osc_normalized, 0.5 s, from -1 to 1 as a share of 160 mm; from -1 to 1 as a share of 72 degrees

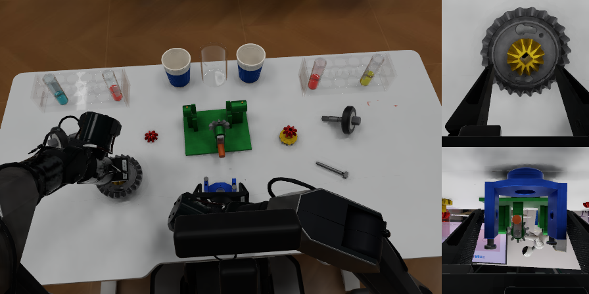R 275 7 46, 76 -4 -65, 5 100 -1, 85. L 314 248 78, 34 0 -94, 1 -100 0, 62. Camera -31 16 819, 47 -2 -88, -7 -100 -1

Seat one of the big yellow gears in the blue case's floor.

[-0.003, -0.001, -0.003, -0.004, 0.005, 0.001, -0.83, 0.034, -0.021, -0.130, 0.004, 0.002, -0.007, -0.28]
